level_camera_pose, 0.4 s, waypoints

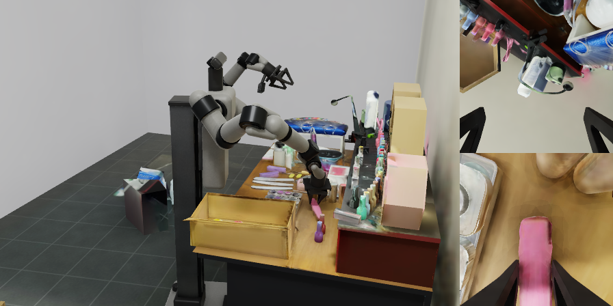R 334 855 1782, -3 97 24, 100 2 4, 30. L 260 481 2212, 79 61 -7, -24 41 88, 89. Base. Camera 890, 0 34 94, 100 0 0
R583714696497597524600502504030 L565620803579561493476541588089 B500500500

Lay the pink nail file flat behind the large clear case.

R584716697499597524600500504019
